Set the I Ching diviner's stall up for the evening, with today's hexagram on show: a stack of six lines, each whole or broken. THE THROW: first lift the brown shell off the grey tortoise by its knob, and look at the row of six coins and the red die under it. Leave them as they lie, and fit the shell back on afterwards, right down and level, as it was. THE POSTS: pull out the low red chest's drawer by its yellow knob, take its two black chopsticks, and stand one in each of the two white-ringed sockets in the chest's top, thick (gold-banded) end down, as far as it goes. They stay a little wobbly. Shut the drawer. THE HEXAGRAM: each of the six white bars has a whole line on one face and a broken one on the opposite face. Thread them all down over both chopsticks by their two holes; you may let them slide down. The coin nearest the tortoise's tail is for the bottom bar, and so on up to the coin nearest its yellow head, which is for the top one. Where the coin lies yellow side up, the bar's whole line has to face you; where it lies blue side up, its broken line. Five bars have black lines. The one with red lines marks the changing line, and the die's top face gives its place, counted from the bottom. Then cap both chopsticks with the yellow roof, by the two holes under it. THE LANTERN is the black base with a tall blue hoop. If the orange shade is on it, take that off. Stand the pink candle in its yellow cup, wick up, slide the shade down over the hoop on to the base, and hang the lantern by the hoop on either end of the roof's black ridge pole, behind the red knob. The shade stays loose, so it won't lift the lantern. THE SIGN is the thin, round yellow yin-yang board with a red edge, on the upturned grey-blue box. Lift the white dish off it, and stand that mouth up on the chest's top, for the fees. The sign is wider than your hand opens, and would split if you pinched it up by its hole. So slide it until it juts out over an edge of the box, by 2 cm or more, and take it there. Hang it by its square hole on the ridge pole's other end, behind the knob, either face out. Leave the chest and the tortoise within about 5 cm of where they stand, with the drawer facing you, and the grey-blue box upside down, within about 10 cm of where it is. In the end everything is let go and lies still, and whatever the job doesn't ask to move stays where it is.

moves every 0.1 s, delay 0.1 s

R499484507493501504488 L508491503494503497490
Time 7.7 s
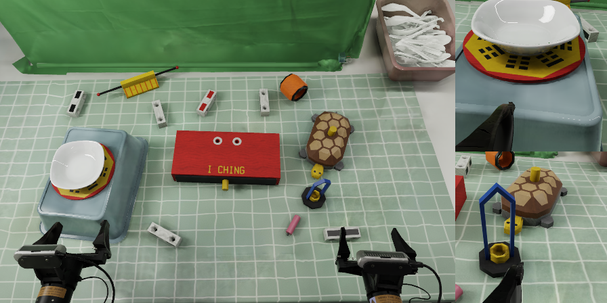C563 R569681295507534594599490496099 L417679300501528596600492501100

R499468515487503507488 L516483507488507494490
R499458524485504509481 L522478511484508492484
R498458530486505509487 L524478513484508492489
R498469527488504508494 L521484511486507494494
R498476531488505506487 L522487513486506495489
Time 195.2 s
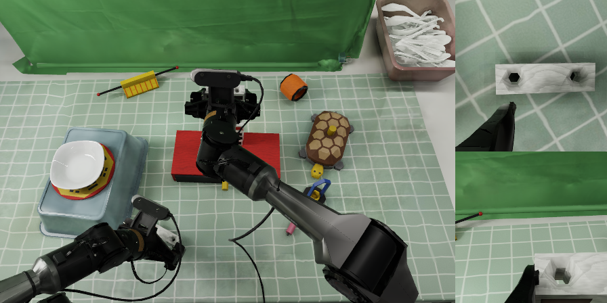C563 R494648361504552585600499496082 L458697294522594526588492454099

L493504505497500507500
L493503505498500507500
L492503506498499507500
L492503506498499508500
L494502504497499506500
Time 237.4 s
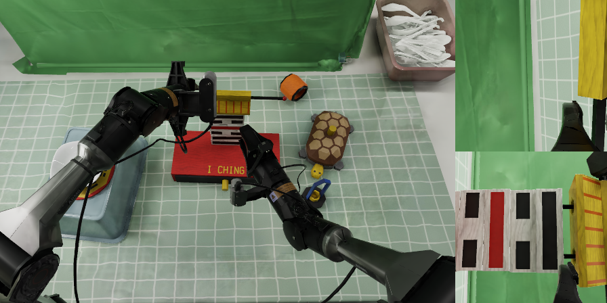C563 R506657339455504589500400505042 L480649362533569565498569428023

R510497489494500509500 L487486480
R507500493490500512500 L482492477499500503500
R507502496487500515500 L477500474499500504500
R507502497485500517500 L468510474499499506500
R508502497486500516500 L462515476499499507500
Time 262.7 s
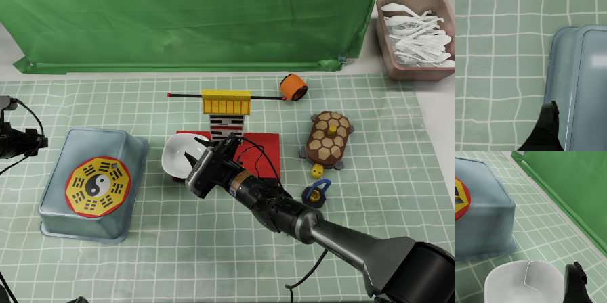C563 R474664336431528566550451572034 L386658340487584553599507512049

R470505498523489491495 L475476499504475495500
R470505497523489492495 L475476499504475495500
R471506495523489492500 L482485500502483496500
R472507494524489492500 L489497500500491497500
R472508492524488493500 L493504500499497499500
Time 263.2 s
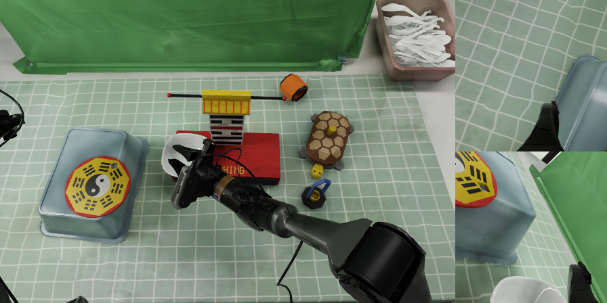C563 R462672334423520560527424559029 L379648340477581553592501539049

R472509491524488493500 L495506501
R473510489524489494500 L495506501
R473510487524489494500 L496506501
R474511485525489495500 L497505502
R475512484525489496500 L498503501
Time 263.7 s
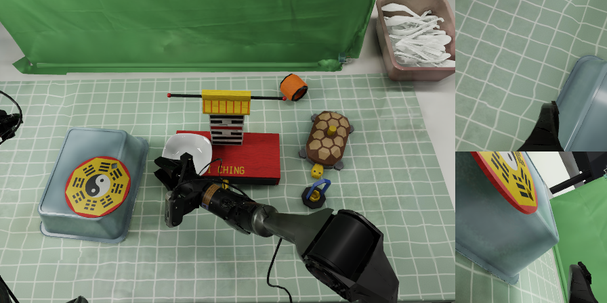C563 R453679330416514552509408539029 L379649340477582553592501539049

R478512484523490497500 L498502501
R481509485521491498500
R484506487518492499500
R489500492512495500500
R491498493510496501500
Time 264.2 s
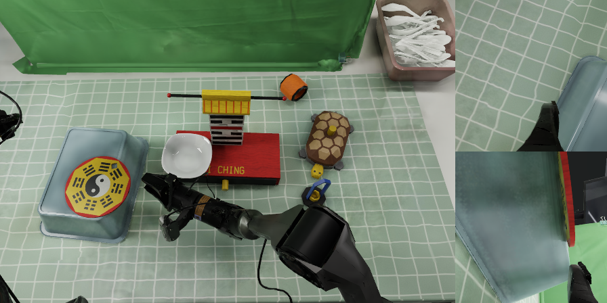C563 R446687324410508544499401515029 L378649340477582553592501540049

R492499494509497501500
R492499494509497501500
R492499494508497501500
R492499494507497501500
R493498495507497501500
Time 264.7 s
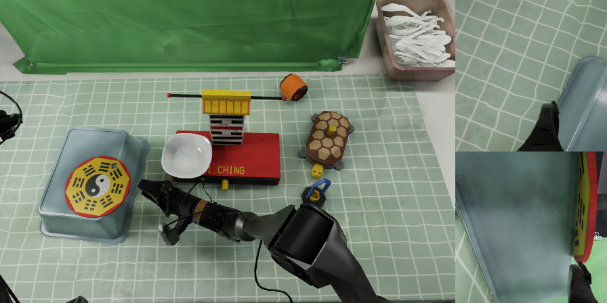C563 R444689322409506540496400506029 L378649340477582553592501540049

R493499495507497501500
R494497496506498502500
R495495497504499502500
R496494499503499502500
R497493501502500502500
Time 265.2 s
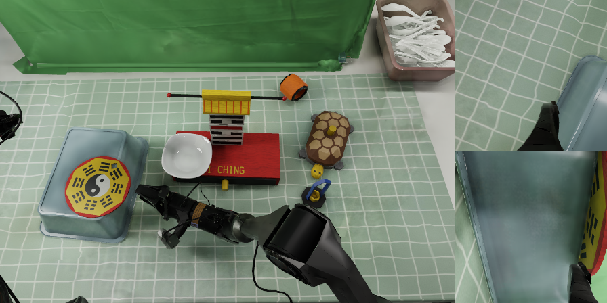C563 R443690320408505539495400501029 L378649340477582553592501540049

R497493501
R498493501
R498494501
R499496500
R499498500
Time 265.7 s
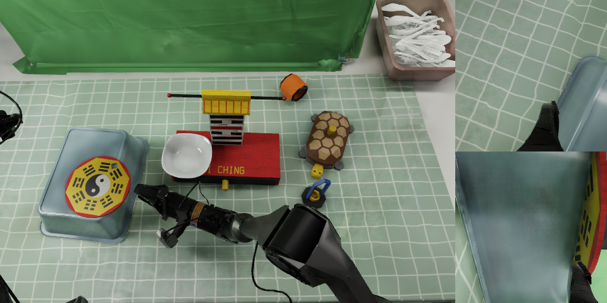C563 R442689320408503538497400500029 L378649340477582553592501540049

hold
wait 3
R492499503
R485498505499500501500
R483499506
R486504506
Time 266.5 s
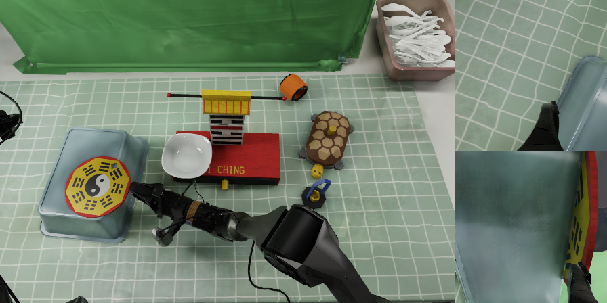C563 R438687321407500538499400498029 L378649340477582553592501540049

R489506506497500498500
R490506505497500498500
R491506504
R494506502
R494506502
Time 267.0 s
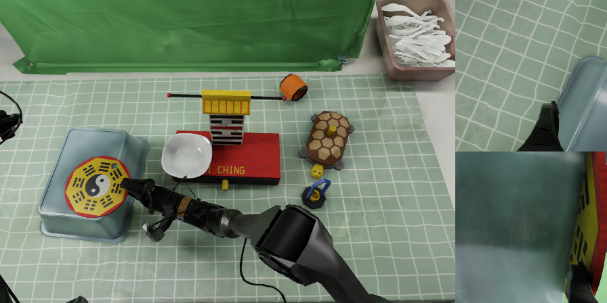C563 R434687323407500538499400498029 L378649340477582553592501540049

R493506502
R492506503
R495506502
R498506501
R500505500
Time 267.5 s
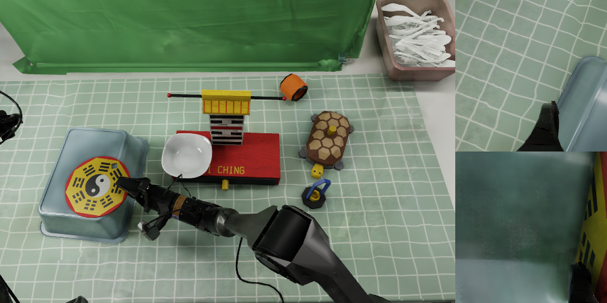C563 R432687324407500538499400499029 L378649340477582553592501540049

R500505500
R500505500498500499470
R500505500498500499470
R500504500499500499485
hold
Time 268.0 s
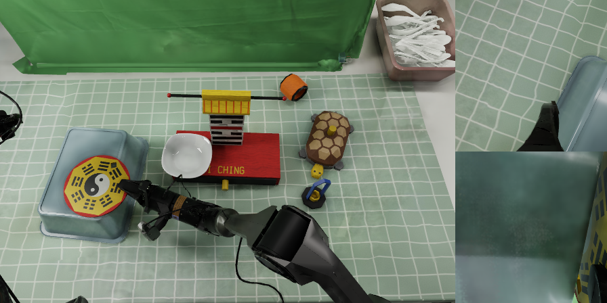C563 R432689324407502538498400500004 L378649340477582553592501540049

hold
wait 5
R500484500
R500470500
R502459499500500499496
R505456498
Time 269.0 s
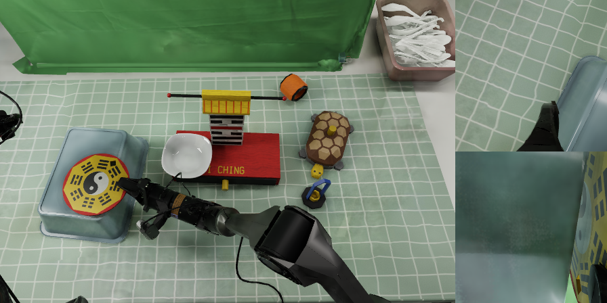C563 R432682325408502538498400500004 L378649340477582553592501540049

R516464496502501494496
R526474495503501490496
R537485495505502486496
R542491496507502484496
R543494499508503485496
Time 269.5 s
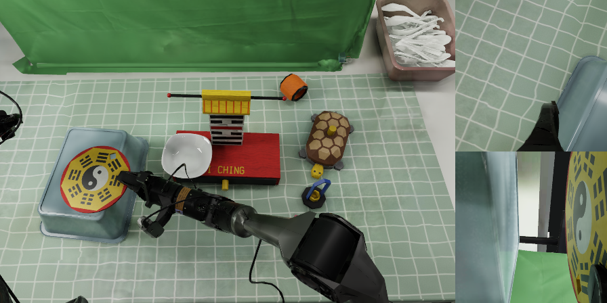C563 R443669321409512539485401495004 L378649340477582553592501540049

R544495501509503485496
R545494501510503485496
R543494501510502485496
R543493501512502485496
R544493501513503484496
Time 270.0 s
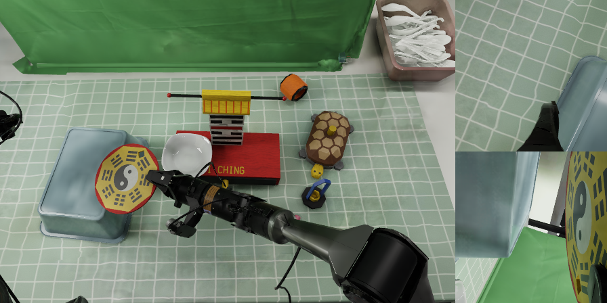C563 R458665320412523543469406485004 L378649340477582553592501540049

R538494501511503486496
R539495501511503485496
R542495500512504484496
R537497500510503486496
R539499500509505486496
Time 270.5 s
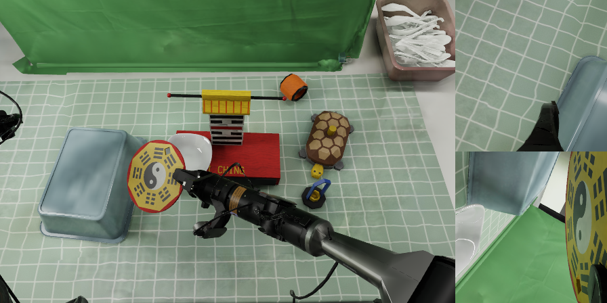C563 R473660319419531550451417472004 L378649340477582553592501540049

R543500500507506486496
R544500499507507486496
R546503500504509487496
R547505499502510487496
R550508499500512487496
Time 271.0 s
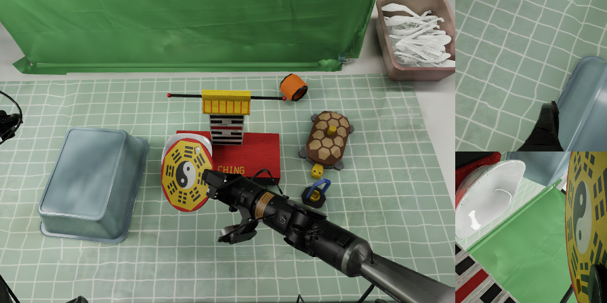C563 R489658318429539559436429471004 L378649340477582553592501540049

R536507500500509491496
R537510500499509491496
R540511500499510490496
R546513501499513488496
R550514504499514485496
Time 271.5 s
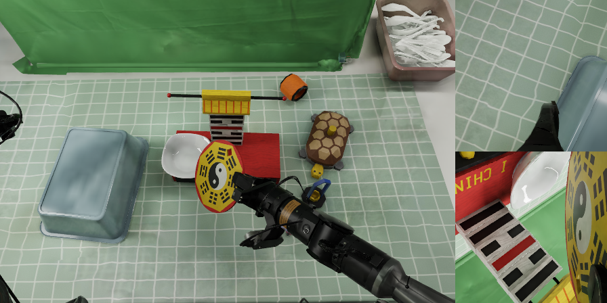C563 R504659317443547567425437480004 L378649340477582553592501540049

R551513507500514484496
R544512506500511485496
R543509510501510483496
R544506514503510480496
R534504512502507484496
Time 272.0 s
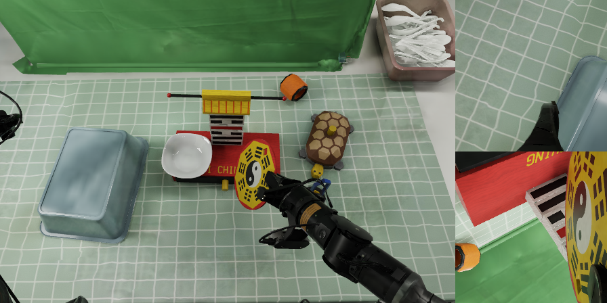C563 R521663319464556574412454493004 L378649340477582553592501540049

R531496518504507483496
R530489525505507481496
R528485533506508478496
R525485536505508476496
R518490526503505482496
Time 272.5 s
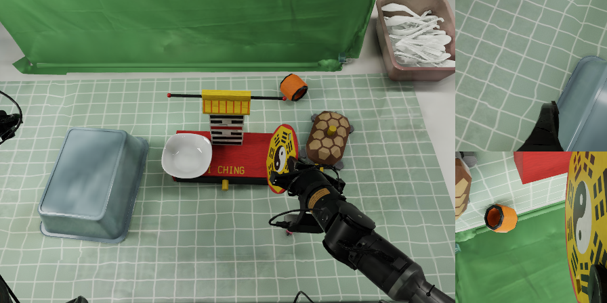C563 R530658329485558580403475499004 L378649340477582553592501540049

R512491524502504485496
R509492524501504486496
R507493521501503488496
R506494519501503489496
R504496516501502491496
